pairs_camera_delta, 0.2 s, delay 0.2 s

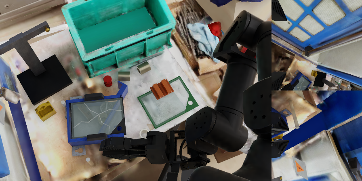R -83 162 897, -96 6 27, -24 -65 -72, 23. L -174 307 411, -45 -5 89, 62 -74 26, 108. Camera 1032, 0 -35 -94

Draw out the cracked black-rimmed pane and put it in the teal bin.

R: position x=+38 y=-43 z=+34 rotation rx=+9.0 ry=-8.3 rz=-2.7 grip=-1
